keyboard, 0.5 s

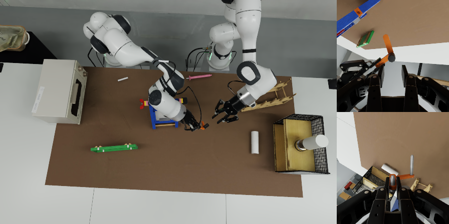R 152 1164 251, 61 76 -21, -24 43 87, 15. L 246 1140 281, -67 59 -46, 70 30 -64, 36. Camera 1449, 0 96 27, 100 0 0

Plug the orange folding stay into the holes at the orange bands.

R> x15 L> x1
